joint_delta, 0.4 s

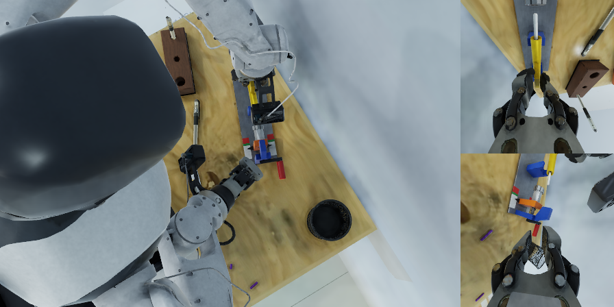R joints -76 -43 15 -126 -129 -6 62, 279 -75 113, 75 24 -61, 61 9 79, 20. L joints -9 -74 38 -86 28 -33 -43, 387 100 96, 0 2 -100, -93 37 1, 10. Camera 155 -197 1359, 8 14 -99, 86 -51 0

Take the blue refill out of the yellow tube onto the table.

R572303474635447392558499 L508581485508574439649490
